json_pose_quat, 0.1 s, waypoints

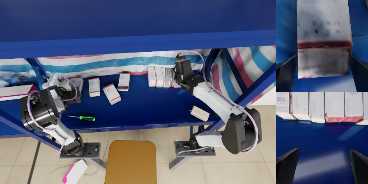R 336 -222 166, 76 1 -65, 1 -100 1, 87. L 346 417 20, 85 -3 -52, -2 -100 2, 87. Camera -194 -6 848, 56 0 -83, -1 -100 -1
{"right": {"position": [0.336, -0.222, 0.166], "rotation": [0.000, -0.907, -0.007, -0.421], "gripper": 0.087}, "left": {"position": [0.346, 0.417, 0.020], "rotation": [0.015, 0.872, -0.002, 0.489], "gripper": 0.087}}

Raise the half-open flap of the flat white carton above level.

{"right": {"position": [0.335, -0.222, 0.167], "rotation": [-0.003, -0.905, -0.006, -0.425]}, "left": {"position": [0.339, 0.422, 0.020], "rotation": [0.005, 0.876, 0.003, 0.482]}}
